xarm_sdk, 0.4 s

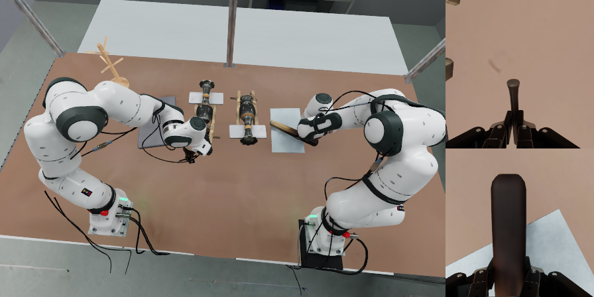R 459 -428 36, 0 -2 -100, -91 42 -1, 39. L 267 188 28, -7 22 -97, -93 -36 -1, 11. Camera -183 -18 1175, 42 2 -91, 8 -100 2
right.set_servo_cartesian([459.3, -427.8, 36.3, -179.6, -0.9, -115.1])
right.set_gripper_position(370)
left.set_servo_cartesian([266.9, 188.2, 27.5, -179.1, 13.5, -68.7])
left.set_gripper_position(107)

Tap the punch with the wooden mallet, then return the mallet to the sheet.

right.set_servo_cartesian([469.9, -393.6, 121.7, -171.7, -0.5, -96.2])
right.set_gripper_position(1)
left.set_servo_cartesian([310.4, 206.0, 116.3, -180.0, 4.3, -74.3])
left.set_gripper_position(0)
